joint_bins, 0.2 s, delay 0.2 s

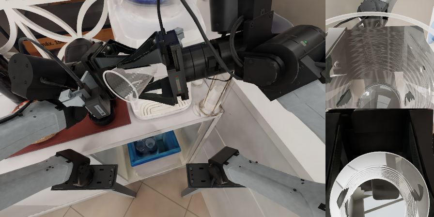R joints 34 51 66 -42 -59 78, 99 12 384, -10 97 -23, -17 -24 -96, 62. L joints -24 56 29 72 69 42, 131 -2 380, -15 -96 25, -14 -23 -96, 53. Camera -89 -38 571, 55 -1 -83, -1 -100 0

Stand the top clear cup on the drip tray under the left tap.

128 128 128 128 128 128 212 129 128 127 129 128 127 131
